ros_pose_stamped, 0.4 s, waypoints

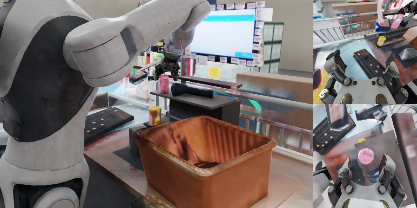R 538 94 266, 24 56 -79, 92 -38 0, 84. L 357 438 281, 89 -38 -25, -39 -92 4, 121. Camera -317 -750 483, 66 70 -27, 72 -69 -1
right_pose: {position: {x: 0.5380, y: 0.0939, z: 0.2660}, orientation: {x: -0.788, y: -0.526, z: -0.268, w: 0.177}}
right_gripper: {position: 0.0839}
left_pose: {position: {x: 0.3571, y: 0.4383, z: 0.2807}, orientation: {x: 0.776, y: -0.144, z: 0.599, w: 0.136}}
left_gripper: {position: 0.1206}

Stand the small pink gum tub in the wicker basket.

right_pose: {position: {x: 0.5427, y: 0.1020, z: 0.2523}, orientation: {x: -0.788, y: -0.526, z: -0.269, w: 0.175}}
